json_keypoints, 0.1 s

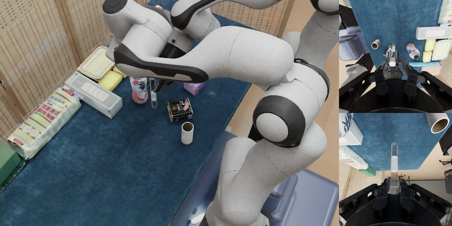R 417 36 269, 11 82 -56, -99 13 0, 21. L 432 58 390, -4 -28 -96, 99 -14 0, 50. Camera -29 699 1281, 28 -48 -83, -87 -50 0
{"right": {"points": [404.1, -63.1, 335.9, 437.4, 32.8, 268.8, 397.2, 38.2, 268.7]}, "left": {"points": [435.9, 90.7, 505.2, 466.4, 52.7, 390.0, 396.8, 62.3, 389.9]}}

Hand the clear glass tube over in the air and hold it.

{"right": {"points": [405.5, -62.7, 335.4, 429.2, 34.6, 268.6, 409.3, 37.3, 268.5]}, "left": {"points": [426.3, 86.7, 502.7, 455.9, 51.3, 386.6, 386.6, 61.3, 386.9]}}
